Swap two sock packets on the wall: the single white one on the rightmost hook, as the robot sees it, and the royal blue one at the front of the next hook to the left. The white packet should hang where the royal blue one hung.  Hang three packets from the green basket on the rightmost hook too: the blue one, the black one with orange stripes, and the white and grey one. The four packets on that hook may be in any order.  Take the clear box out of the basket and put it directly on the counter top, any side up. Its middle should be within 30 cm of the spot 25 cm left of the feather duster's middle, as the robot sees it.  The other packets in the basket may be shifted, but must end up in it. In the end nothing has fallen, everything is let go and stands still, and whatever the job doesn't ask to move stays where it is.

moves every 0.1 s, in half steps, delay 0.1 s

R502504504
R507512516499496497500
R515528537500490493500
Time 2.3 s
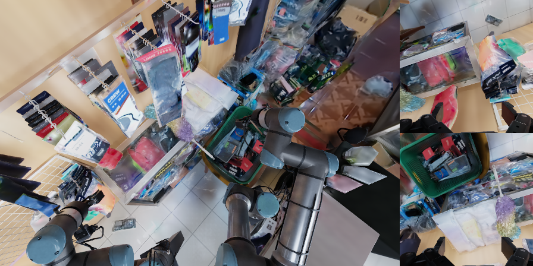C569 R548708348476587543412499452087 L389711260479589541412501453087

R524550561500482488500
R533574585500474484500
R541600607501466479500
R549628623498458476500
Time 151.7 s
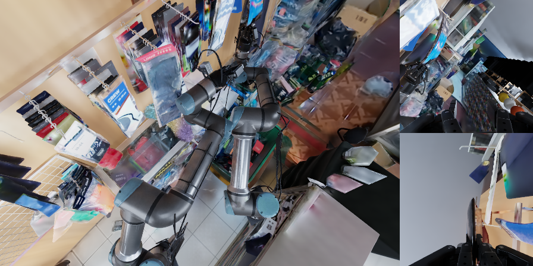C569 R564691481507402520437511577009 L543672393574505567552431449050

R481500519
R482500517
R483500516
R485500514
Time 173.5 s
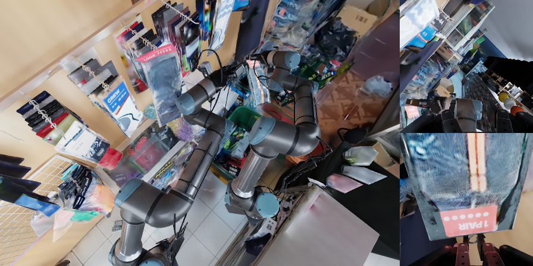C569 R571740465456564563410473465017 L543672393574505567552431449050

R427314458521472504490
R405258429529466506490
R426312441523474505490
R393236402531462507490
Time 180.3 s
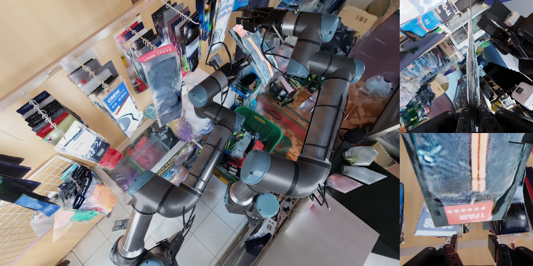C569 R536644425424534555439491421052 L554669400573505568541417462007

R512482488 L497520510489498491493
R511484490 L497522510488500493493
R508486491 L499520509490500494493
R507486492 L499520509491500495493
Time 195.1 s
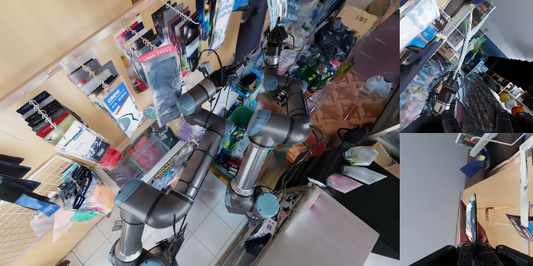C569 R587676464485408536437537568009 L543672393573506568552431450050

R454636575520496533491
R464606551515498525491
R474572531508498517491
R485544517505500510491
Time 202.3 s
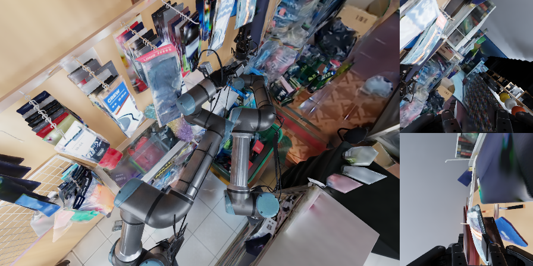C569 R563716488502403525431517571031 L543673393573506568553431450050

R500508500
hold
hold
hold
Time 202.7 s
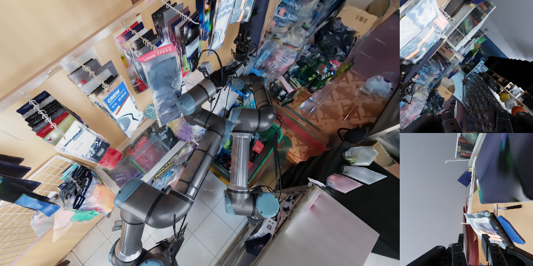C569 R562718487502403525431517570031 L543673393573506568553431450050

R499496502
R499496502
R499496502
hold
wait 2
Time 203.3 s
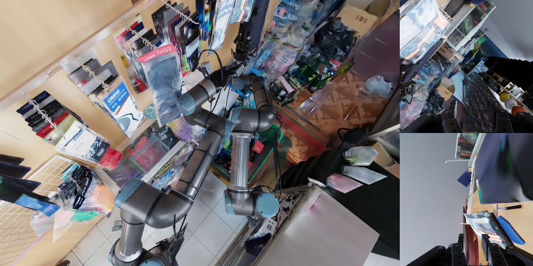C569 R562718488502403525431517570031 L543673393573506568553431450050

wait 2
R503500499499498497500
R507500497499496495500
R512502496498490492500
R521500492497484486500
R529500487495478481500
R538504483491472476500
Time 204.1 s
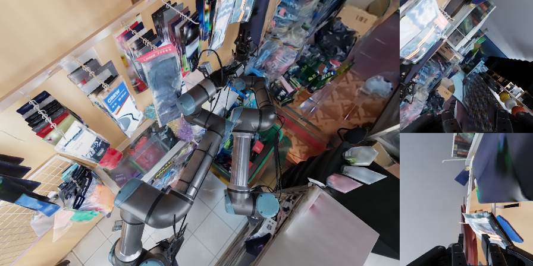C569 R563718487498403526429520568031 L543673393573506568553431450050

R547510477487466471500
R553518471480460467500
R558530463472456465500
R562542456465452462500
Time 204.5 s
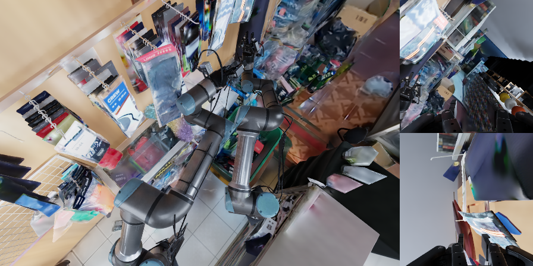C569 R568720485483406530424532556031 L543673393573506568553431450050

R565558446456448461500
R570574435447446461500
R573592422438446463500
R576608410427448465500
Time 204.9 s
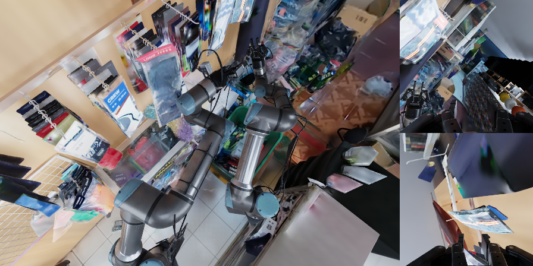C569 R576727479461416539421552532031 L543673393573506568553431450050

R578626395418450469500
R577642381407452472500
R577656365399456478500
R576668347391462483500
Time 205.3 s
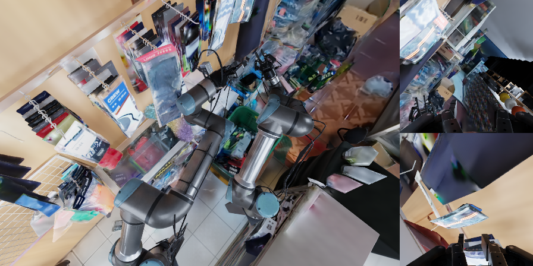C569 R585741468441439552426567495031 L543673393573506568553431450050

R574678332386468487500
R569684317380476493500
R550642355407484495500
R545642345407490500500
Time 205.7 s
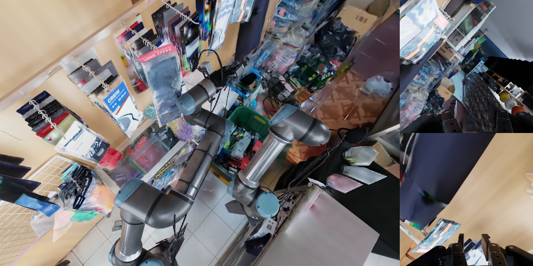C569 R593760451430466562433562459031 L543673393573506568552431450050

R541644333403496502500
R538656310395500504500
R533662291388504507500
R523624334414506506500
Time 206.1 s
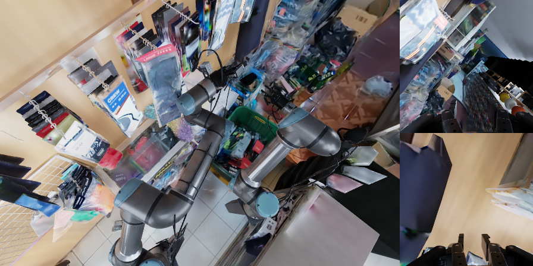C569 R599780429427497568436536432031 L543673393573506568552431450050

R517620330414510506500
R511616327416512508500
R507618315410516509500
R501616309410518509500
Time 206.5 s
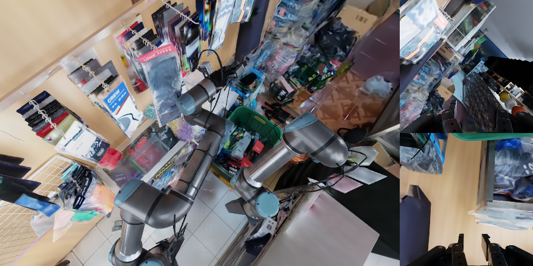C569 R601794410428518567433510426031 L543673393573506568552431450050

R495608312415520509500
R490596323420522508500
R488580343429522509500
R488566366440520506500
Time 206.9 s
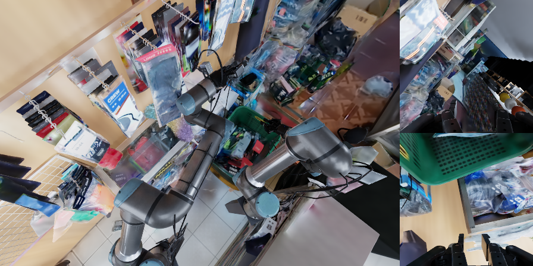C569 R601809385432542560428478434031 L543673393573506568552431450050

R488550392453516504500
R490534424467512504500
R494522452480508502500
R498512473489504503500
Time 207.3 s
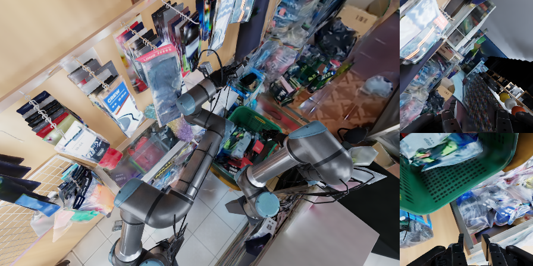C569 R600816372435553555424463446031 L543673393573506568552431450050

R499506486495502501500
R501502494
hold
hold
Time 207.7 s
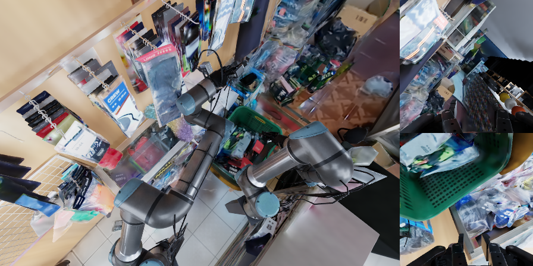C569 R600817369436554554424461448031 L543673393573506568552431450050

hold
R502502501
R505512503494500499500
R509528508488498497500
R517550515479498496500
R524574522469496493500
R533598530461498491500
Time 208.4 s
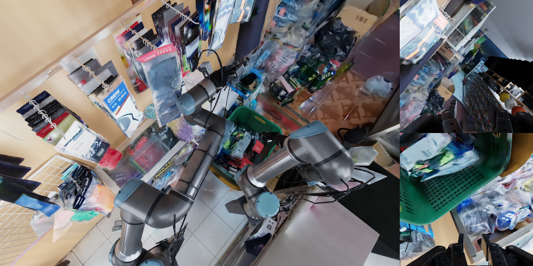C569 R601820370436557551424459450031 L543673393573506568552431450050

R543622538453498488500
R551644547448502482500
R556666558444506477500
R560684567440510471500
